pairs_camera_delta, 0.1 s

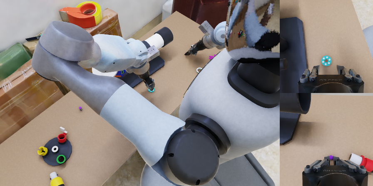R 257 -218 1233, -37 15 91, 67 -64 38, 11. L 44 -34 1071, 22 38 90, 53 72 -44, 48. Camera 1415, 0 -51 -86

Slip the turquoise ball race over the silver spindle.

R: position x=+0 y=+0 z=+0 rotation rx=-0.1 ry=+0.1 rz=+0.0 grip=-11 | L: position x=+2 y=+0 z=+5 rotation rx=+0.1 ry=+0.1 rz=+0.1 grip=+1
